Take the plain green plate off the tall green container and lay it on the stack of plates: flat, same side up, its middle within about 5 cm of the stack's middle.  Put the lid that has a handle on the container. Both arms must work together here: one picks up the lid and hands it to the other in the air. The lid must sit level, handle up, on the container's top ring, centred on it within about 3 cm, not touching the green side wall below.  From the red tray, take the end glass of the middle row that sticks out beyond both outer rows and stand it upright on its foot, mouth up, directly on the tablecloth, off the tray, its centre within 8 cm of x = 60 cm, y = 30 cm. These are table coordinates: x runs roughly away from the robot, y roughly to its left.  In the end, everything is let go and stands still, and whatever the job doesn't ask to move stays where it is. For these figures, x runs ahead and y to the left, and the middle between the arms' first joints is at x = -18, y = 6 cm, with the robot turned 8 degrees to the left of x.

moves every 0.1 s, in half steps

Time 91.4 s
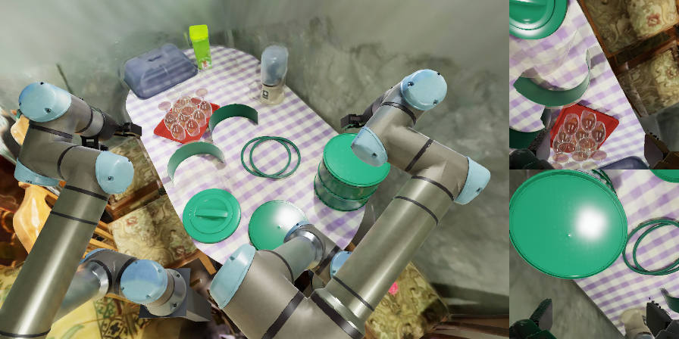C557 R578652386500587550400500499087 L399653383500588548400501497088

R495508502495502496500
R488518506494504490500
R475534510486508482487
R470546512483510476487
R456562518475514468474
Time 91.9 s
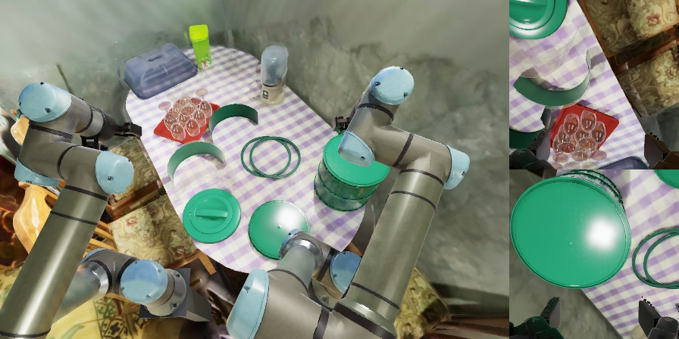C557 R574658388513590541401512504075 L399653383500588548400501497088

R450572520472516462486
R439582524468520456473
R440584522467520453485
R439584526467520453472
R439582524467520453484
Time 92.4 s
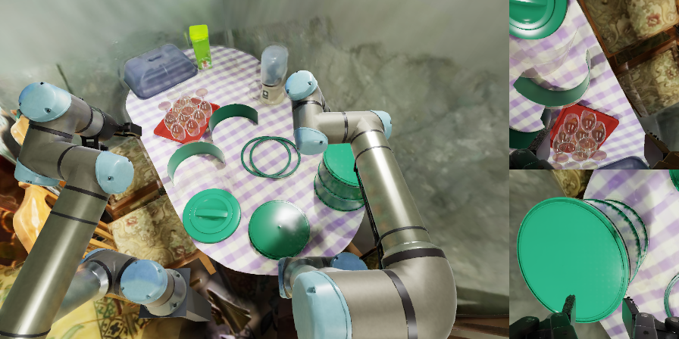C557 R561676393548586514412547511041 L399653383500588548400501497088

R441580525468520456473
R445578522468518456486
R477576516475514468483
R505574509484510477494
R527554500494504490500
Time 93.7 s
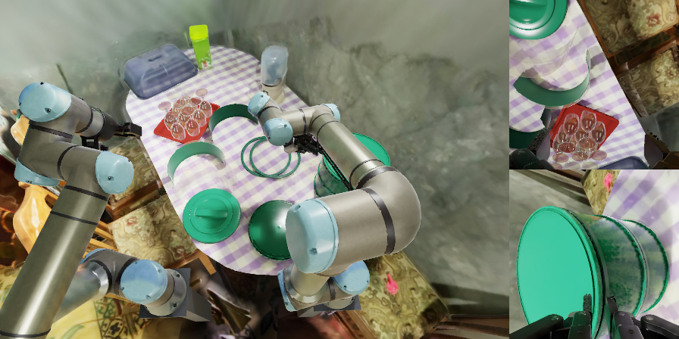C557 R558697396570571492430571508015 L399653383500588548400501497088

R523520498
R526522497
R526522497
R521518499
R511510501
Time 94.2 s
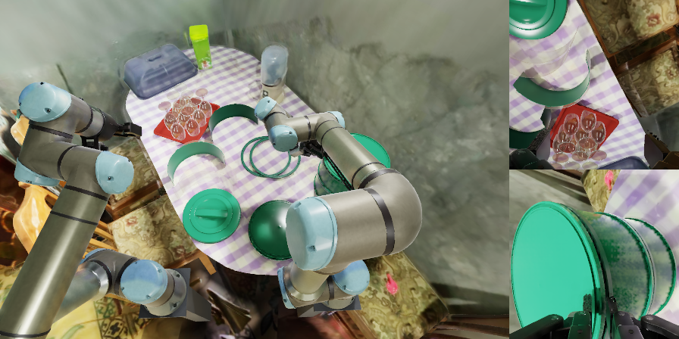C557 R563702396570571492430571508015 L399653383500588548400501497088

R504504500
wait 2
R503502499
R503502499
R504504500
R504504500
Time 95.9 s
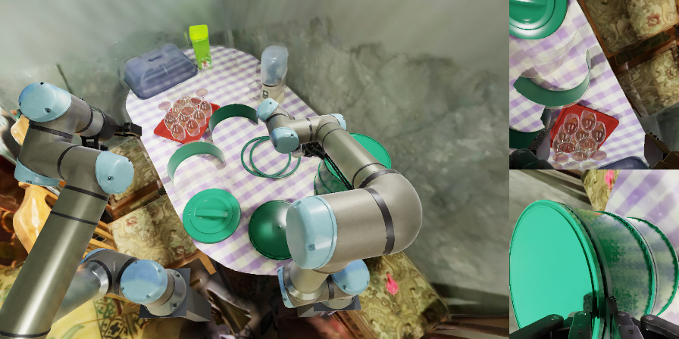C557 R564703396570570492430571508014 L399653383500588548400501497088

R505500498500500500484
R503500499500500500488
R503500499500500500488
R500500500500500500488
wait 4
R500490500500500496490
R500480500499500493490
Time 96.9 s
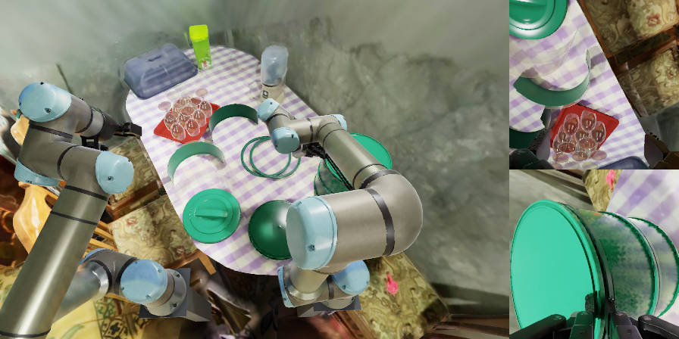C557 R565702396571570492431572508012 L399653383500588548400501497088

R502462501499500484490
R502456501498500481490
R502444501497500474490
R502438501497500474490
R501440503497500474491
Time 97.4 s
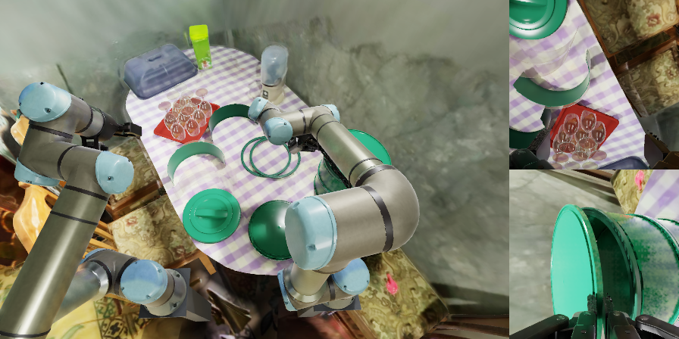C557 R565690395582556490444583507008 L399653383500588548400501497088

R501448503497500479492
R501462503497500483492
R500470500499500488492
R499486502499500493492
R499494502
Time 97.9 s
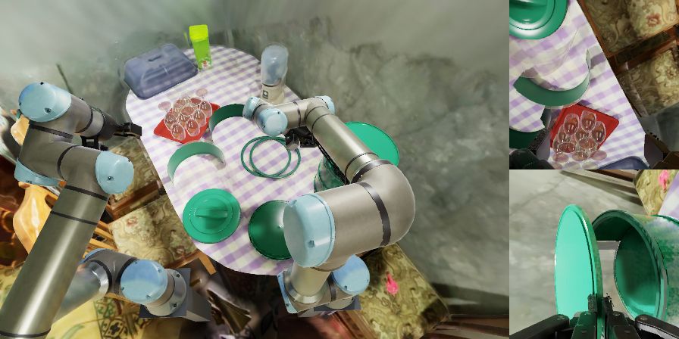C557 R565683395587547489453588505007 L399653383500588548400501497088

hold
hold
hold
R487500494
R477500487
R454502471
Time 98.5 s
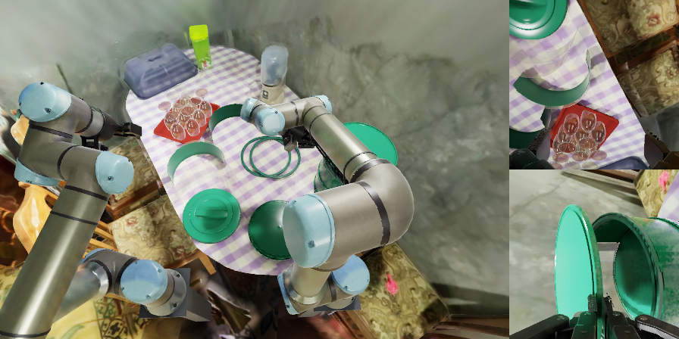C557 R563683394588547490453588505007 L399653383500588548400501497088

R443502461
R417502447
R405502439
R387504430
R385504426
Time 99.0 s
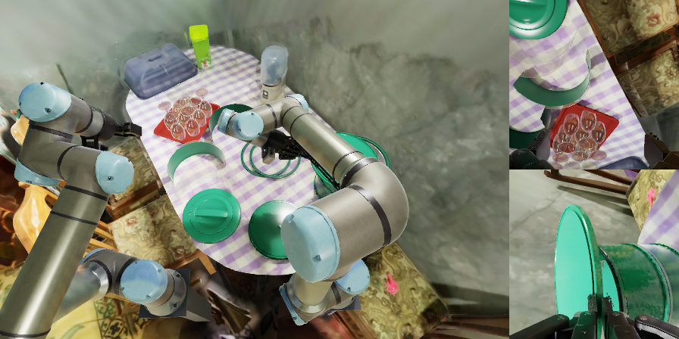C557 R543684381588547490453588505007 L399653383500588548400501497088

R379504424
R380502422
R380508422
R382514423
R388538428
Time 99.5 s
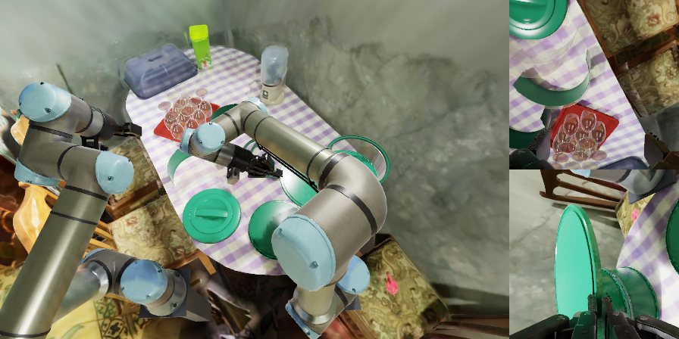C557 R516685364588547490453588505007 L399653383500588548400501497088

R395554432
R411582441
R422596449
R442614463501500503492
R455620469
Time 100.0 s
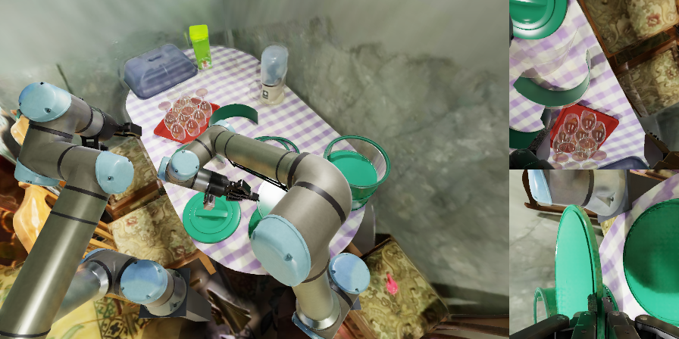C557 R498705353587548490453588505007 L399653383500588548400501497088

R465626476
R467628477
R472622480
R476614482499502502492
R484594488500502504492
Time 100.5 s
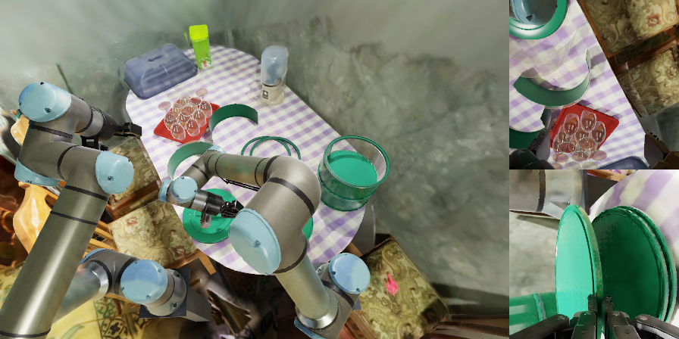C557 R491732348587549490452587506007 L399653383500588548400501497088

R491580491501500507492
R498564495501500507492
R500556496501500507492
R501546498499500506492
R500538500499500506492
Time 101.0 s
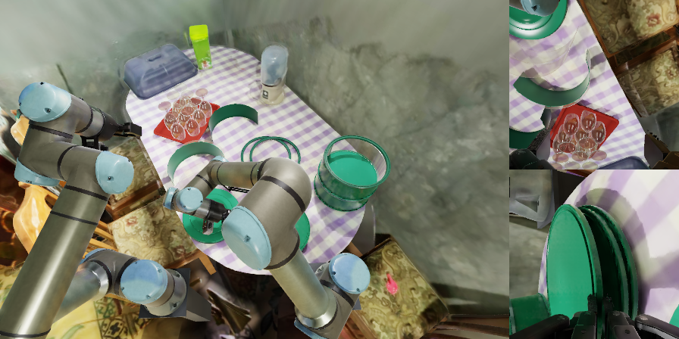C557 R490745348584554490447584506008 L399653383500588548400501497088

R500524500
R501510498
hold
hold
hold
hold
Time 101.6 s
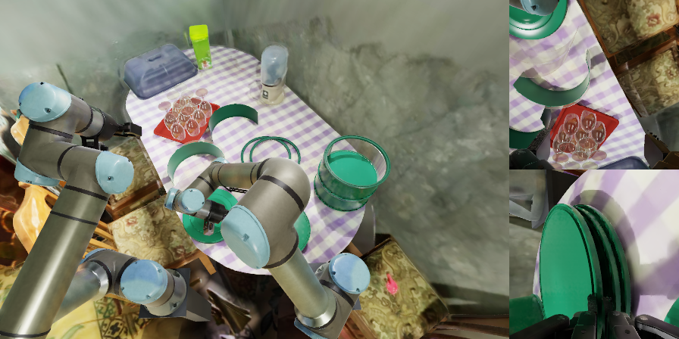C557 R491747347583555490446584506007 L399653383500588548400501497088

R503498499500500500514
R504494500500500500512
R504494500500500500512
R502496501
R493486501
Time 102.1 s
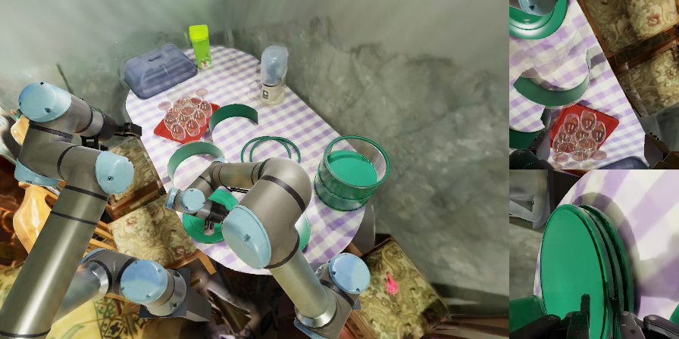C557 R491746347583554490446584506019 L399653383500588548400501497088

R485472504
R474444507501502503500 L504512497497496496500
R469424509502506505500 L509522495494490495500
R497412525507522517505 L519544489486480489500
R530414539511538528505 L525558485483474485500
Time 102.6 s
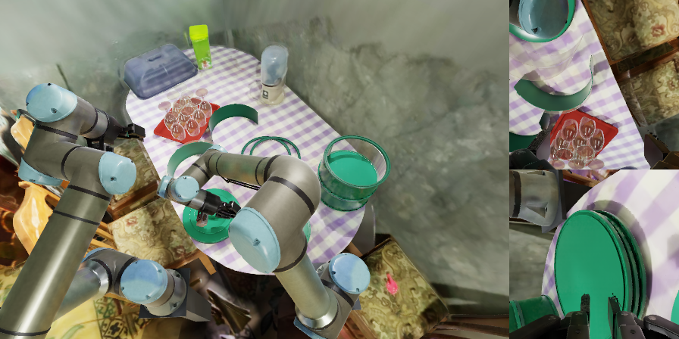C557 R488733350579560485442580512022 L401658381500590543401505489088

R562418550514550536509 L534582481477466478494
R566422547514550536505 L540596477474460476494
R570426549516552536509 L544606474469454472491
R570426549515552538505 L546608473467452471500
R570426552515552538509 L546610473467452471493
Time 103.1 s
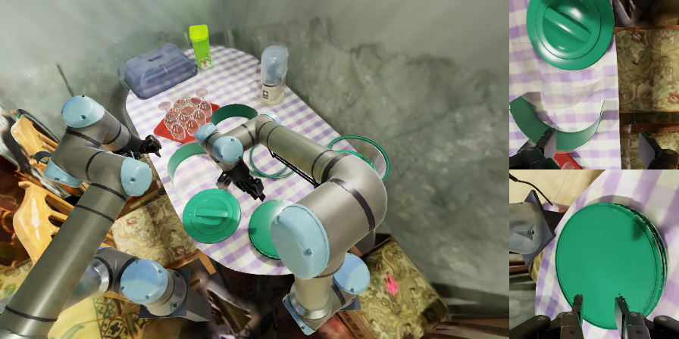C557 R503715361548581467433558546033 L410680376508597524413519455079

R569426551513550537505 L546610473467454471500
R569426551514550536509 L545608475467454471493
R569426551515552538505 L545608475467452471500
R569426551515552538509 L547608476467452471493
R570426552515552538505 L546608473469452472500
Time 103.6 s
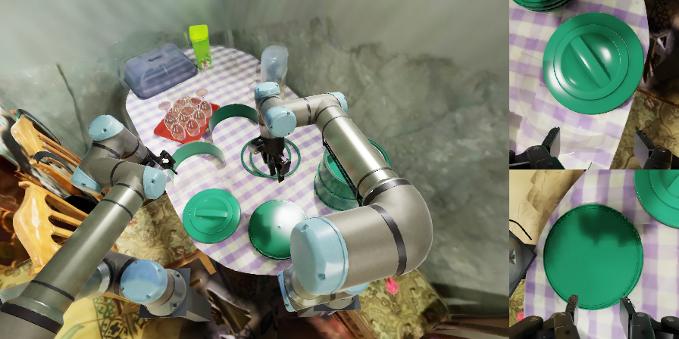C557 R518699373507593465445533577044 L420704370525597505440520422070

R569424551514550536509 L546606473469452472493
R570422554516552536505 L546606473467452471500
R569422555515552538509 L545604475467454471494
R570422554515552538505 L544602477469456472500
R568424553514550536509 L536586480475462479494
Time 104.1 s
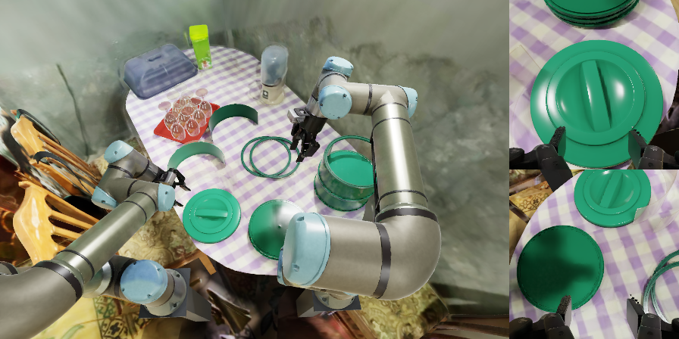C557 R534682385468593481474511596055 L431727365546589496475508403062

R567426550513548533505 L530572484478468481500
R558438546512540530507 L520548490485478486500
R549446537509534527500 L515538492489484490500
R532462526507524519500 L507518495495492496500
R524472518506518512500 L502508496
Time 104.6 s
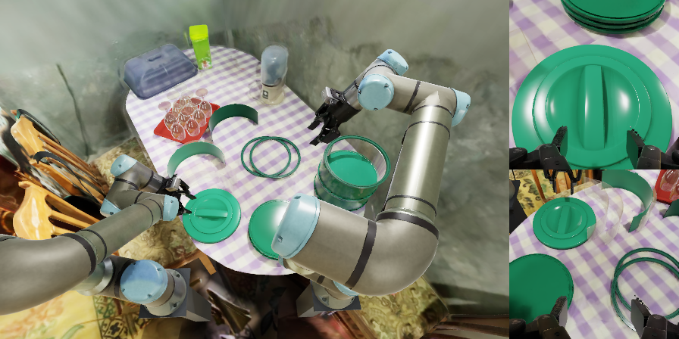C557 R545670393447585499500501600063 L435736363554584495490500401059

R511486510502508505500
R505494503
hold
hold
hold
L511508501
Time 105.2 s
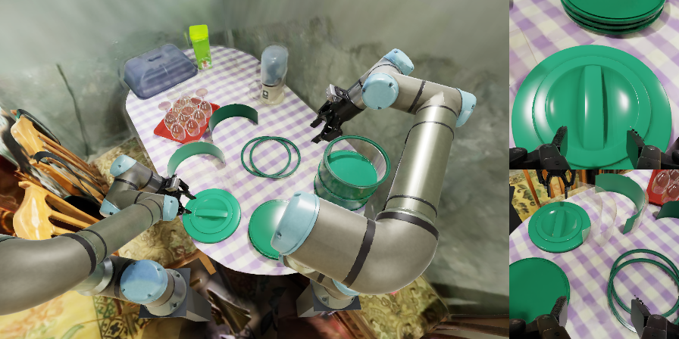C557 R546668394445584501503501600063 L435736363554584495490500401059

L520514501
L536530500
L543538499499498502500
L549554499
L547562498499496502500
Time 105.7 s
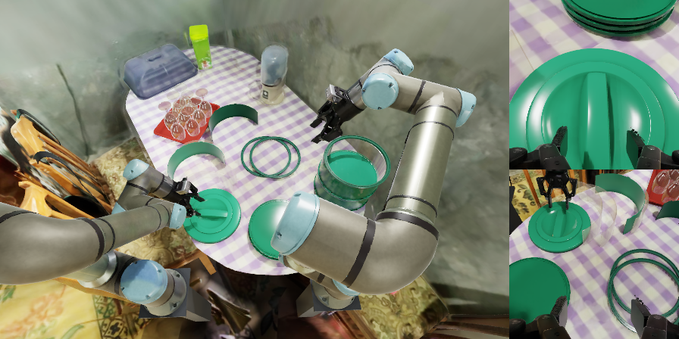C557 R546669394445584501503501600063 L443744363554584495491500400059

L532562498
L518556495
L505542498
L504536497
L501518498500500500460
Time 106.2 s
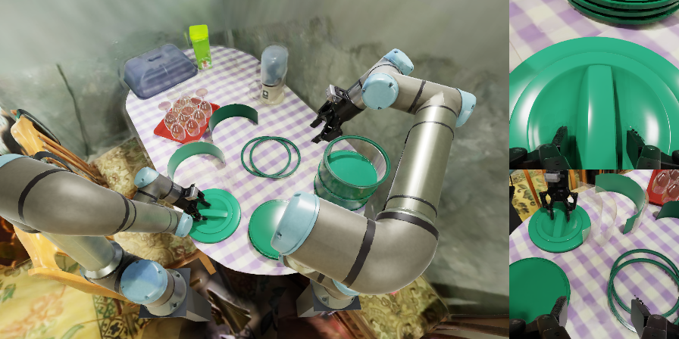C557 R546669394445584501503501600063 L447754363554584496492500400059

L501510498498500499460
L500500500500500500460
L500500500500500500460
L499502497500500500463
L499502497500500500463
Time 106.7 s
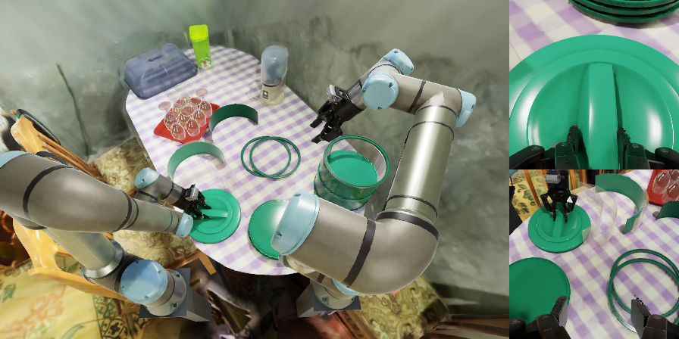C557 R546669394445584501503501600063 L447755363554584496492500400038

L499502497500500500463
hold
hold
L499486497
L501472498
L504442497
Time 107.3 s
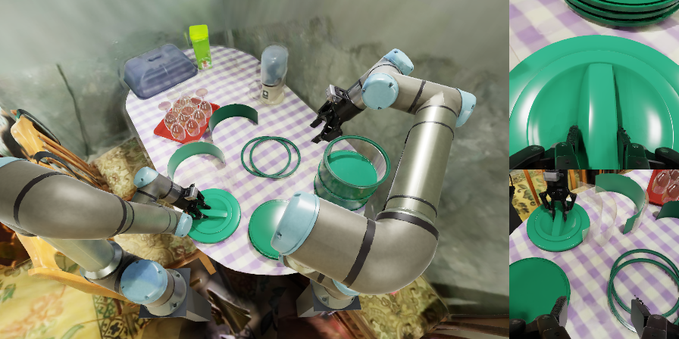C557 R546669394445584501503501600063 L447752362554584495491500400038

L507424499
L508392497
L511378496
L515360496
L519358498
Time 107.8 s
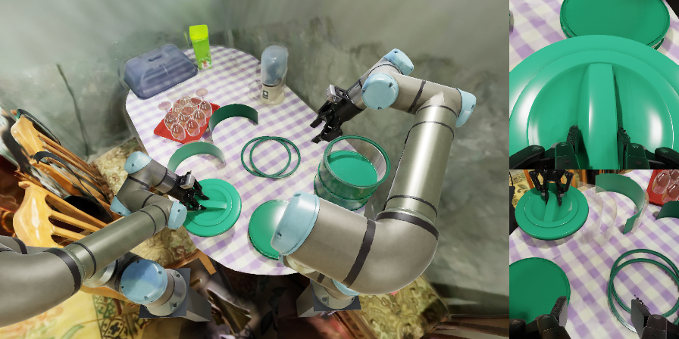C557 R546669394445584501503501600063 L449727361554584495491500400038

L543364512
L563376522
L594406539500498500490
L608426548
L625452558500496500490
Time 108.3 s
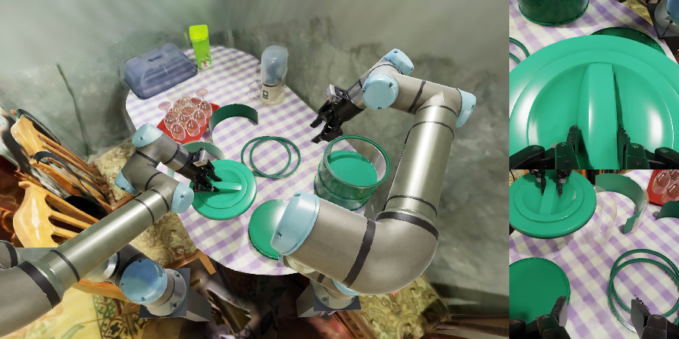C557 R546669394445584501503501600063 L467704368554584496492500400038

L629460560
L630468561
L628468562500496500490
L628468562
L628468562
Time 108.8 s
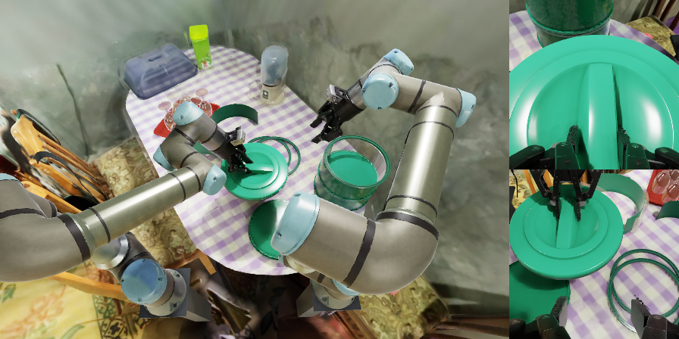C557 R546669394445584501503501600063 L499695383554584497495500400038

L625470558
L620472556500498500490
L602476547
L585480541
L558486528500498500490
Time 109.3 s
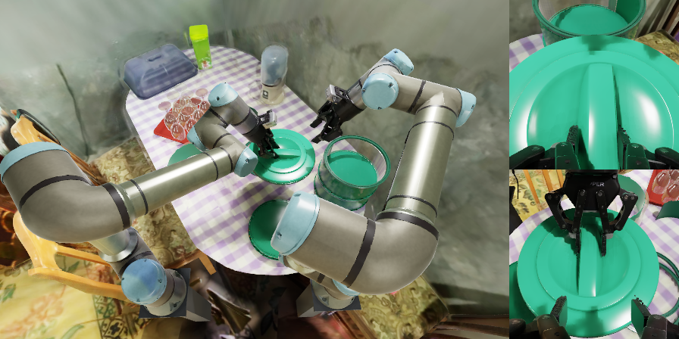C557 R546669394445584501503501600063 L519690393554584498496500400038

L543490521
L520496510
L511498505
hold
hold
R493510501
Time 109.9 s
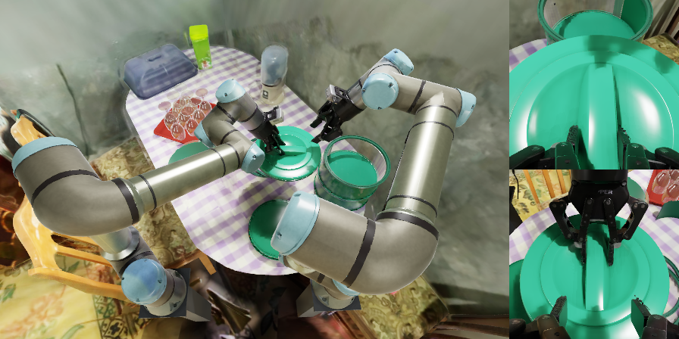C557 R546669394445584501503501600063 L523690395554584498497500400038

R484520501
R470538501
R460550501
R449564500
R445570500
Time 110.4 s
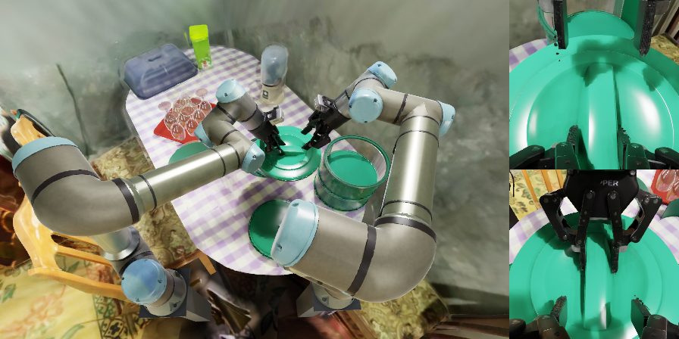C557 R538679394445584501503501600063 L523690395554584498497500400038

R452564499
R460556501
R473540500
R479532501
R490516502500500500460
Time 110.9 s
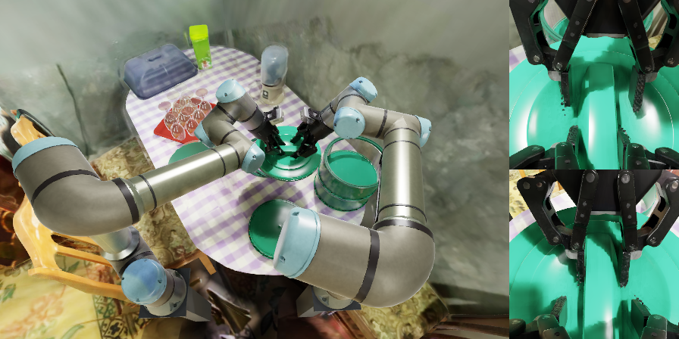C557 R531689394445584501503501600063 L523690395554584498497500400038

R495506502500500500460
R499500502500500500460
R501500503500500500460
R500500500500500500464
R500500500500500500464
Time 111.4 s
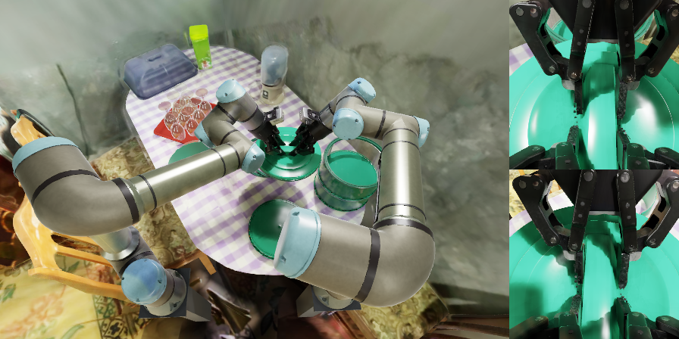C557 R530690394446584501503500600036 L523690395554584498496500400038

R500500500500500500464
hold
L499500502500500500527
L499498502500500500527
L500498500500500500527
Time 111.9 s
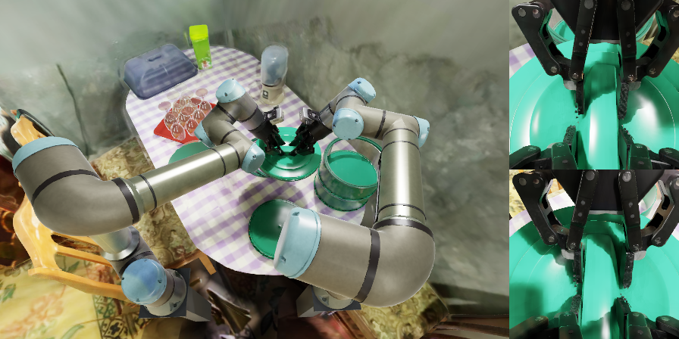C557 R530690394446584501503500600036 L523689395554584498497500400050

L499500497500500500521
L490490497500500500509
L483476498
L463452502
L453434506
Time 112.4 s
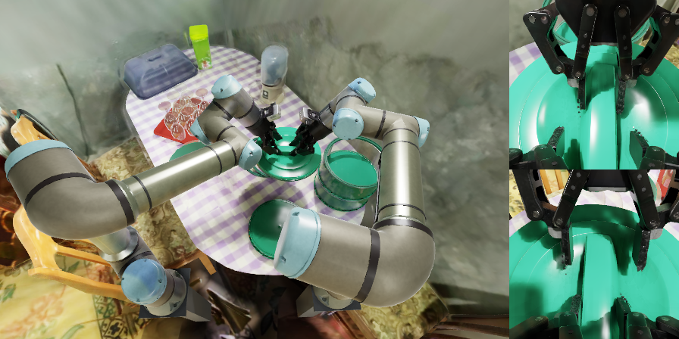C557 R530690394446584501503500600036 L519684396554584498497500400064

R513500500 L426428529
R530500499 L411432550
R561500498 L401454576
R580498499 L405472587
R610498498 L418490582
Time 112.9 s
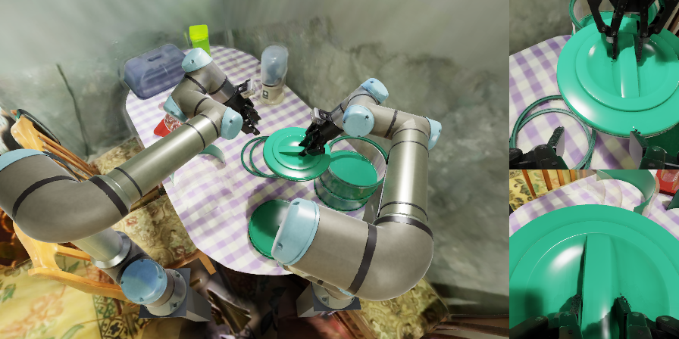C557 R541690394445584501503501600036 L500673410555584499497500400064

R626498497 L430494571
R642498495 L453496546
R647498495 L466498534
R649498495 L484500515
R651498495 L493500505
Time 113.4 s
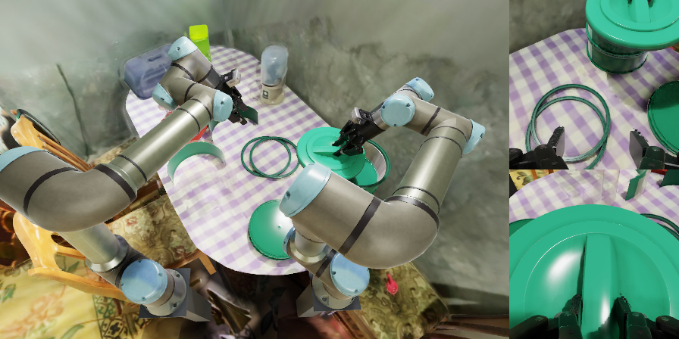C557 R573689393446584501503500600036 L490672419555584499497501400064

R644500496
R639502496
R602526496
R572548497
R530554499
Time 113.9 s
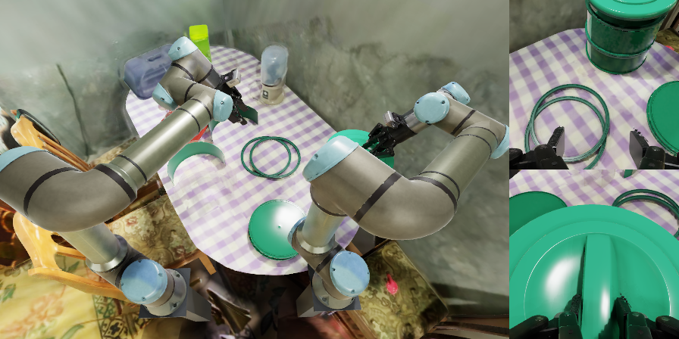C557 R597695392446584501503500600036 L491672419555584498497500400064

R516544499
R501524498
R503512499
R502500501
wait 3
R500502500
hold
R500506500
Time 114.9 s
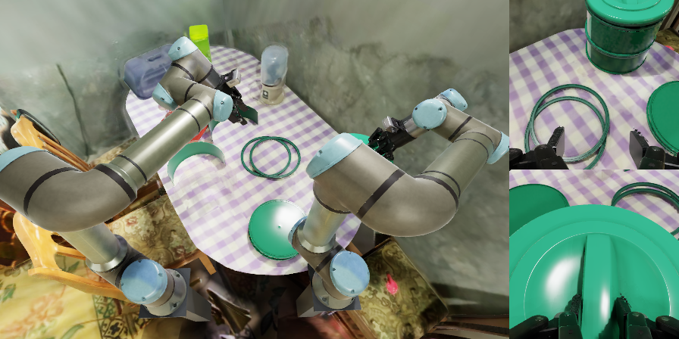C557 R598699392446584501503500600036 L491672419555584498497500400064

R500506500
R500506500
R500506500
R500506500
R500500500
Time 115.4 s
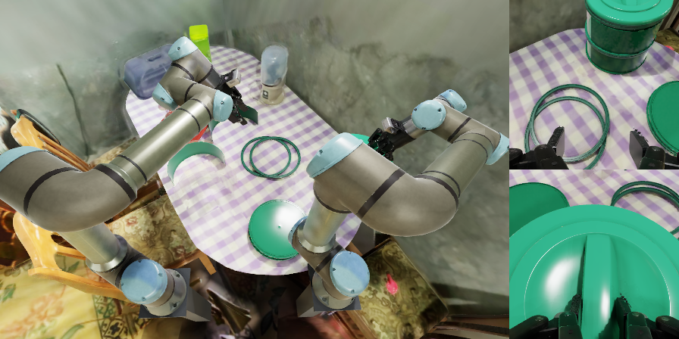C557 R598700392446584501503500600036 L491672419555584498497500400064

R500500500
hold
hold
hold
hold
R500500500500500500528 L488504503501494498500
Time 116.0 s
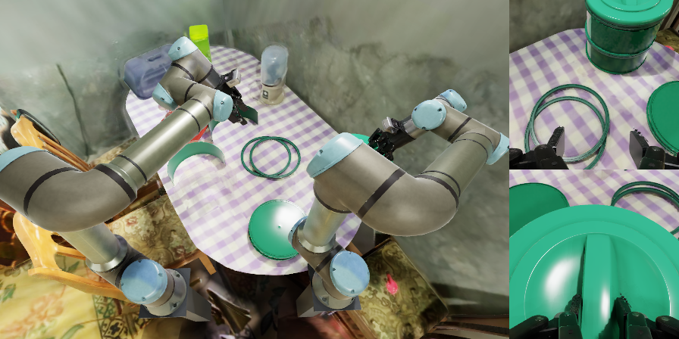C557 R598700392446584501503500600036 L491672419555584498497500400064

R500500500500500500528 L475508506502490496500
R500500500500500500528 L448516511503482493500
R500500500500500500522 L433522514506478492500
R500484500500500500509 L406530519508466488493
R500468500 L392534521509460486493
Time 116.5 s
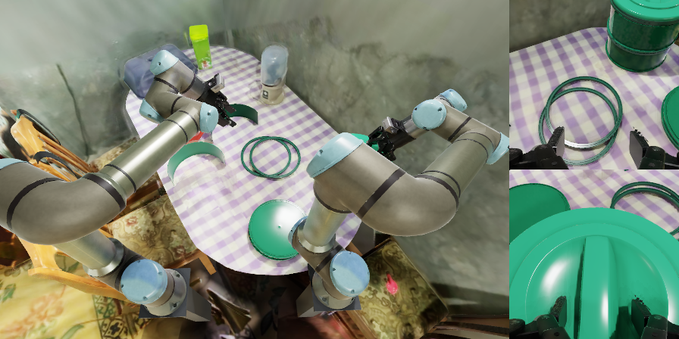C557 R598699392445584501503500600063 L477677422559580512514504401061

R500434500 L375538524510456485489
R497414501 L372540525512456484495
R472394517512498499500 L367542527512454484492
R445390531521498499500 L367542527513452482500
R404418556534496499500 L365540526511452483493
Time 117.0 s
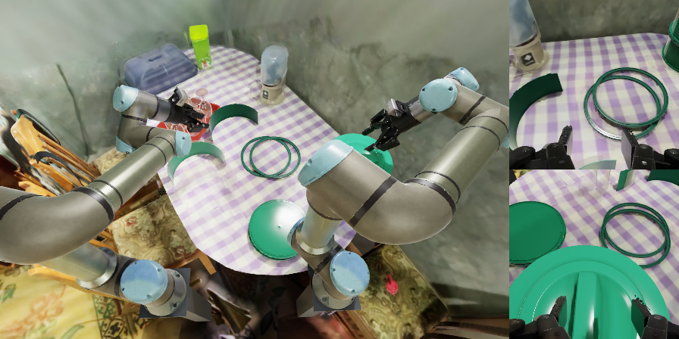C557 R592679396446584507502493600063 L448685428560569540549509413050

R383448568540496499500 L365542526511454483500
R365474577546494502507 L365544526511454483492
R364474574546494502507 L365546526511454483495
R364478574547494500509 L367544527511452483491
R364478574547494500500 L365546526511452483500
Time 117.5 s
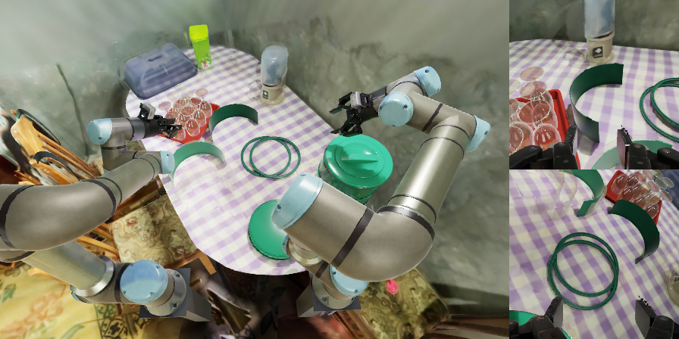C557 R563672413444576533498459591071 L418694434549557566577507437040

R365476577547494500505 L369548528511454483492
R363476576547494500500 L371550528511456483500
R364476574547494500505 L394560544509462486494
R363476572546494502500 L414570554508466488500
R364476574546494502505 L454576567504478491500
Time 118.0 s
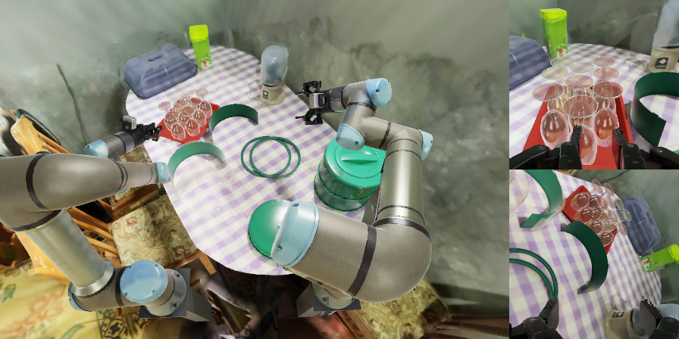C557 R532667430442560556494429570077 L394706443532547582593501463032

R364478574546494502500 L479574567503484495500
R364480574547494500505 L504566564501494498500
R367480573544494501500 L512560557
R368480571544494501505 L512544544
R372478571544494501500 L511534532
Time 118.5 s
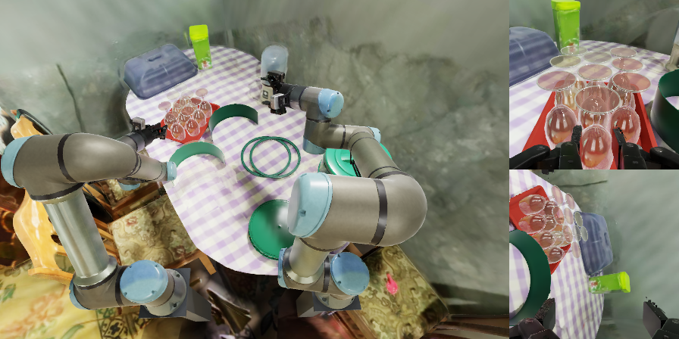C557 R502662447439536570492409540084 L395719455529545584595500467031

R389482560538496500500 L504518515
R406484552531496500500 L501510507
R436488536521498502500
R454492527515498501500
R479496512506500501500
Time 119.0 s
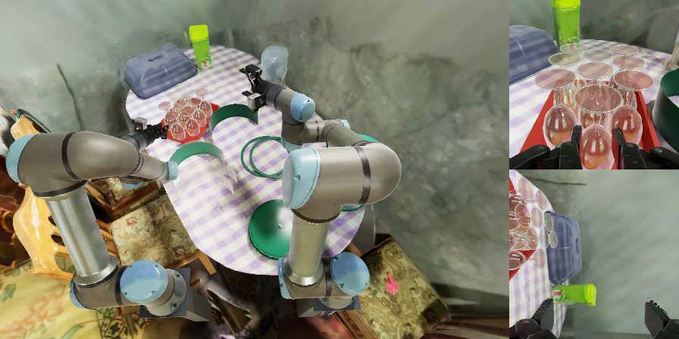C557 R485660456437522575492403521085 L395720457529545584595500467031

R490498506
hold
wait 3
L506504512
L510510520
L518518540
